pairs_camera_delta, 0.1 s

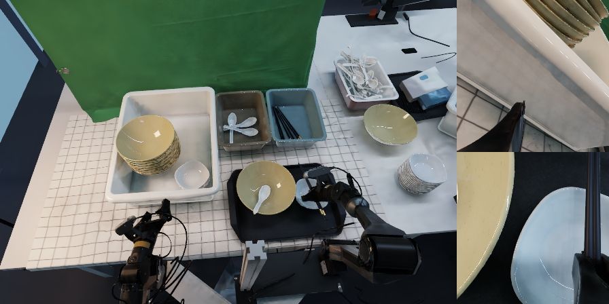R 318 152 1000, -12 13 98, 96 -25 15, 11. L -243 193 892, 6 -64 77, 72 -51 -48, 100. Camera 990, -2 -54 -84

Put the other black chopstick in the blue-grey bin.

R: position x=+1 y=-34 z=-55 rotation rx=-0.9 ry=+0.1 rz=+0.2 grip=-11
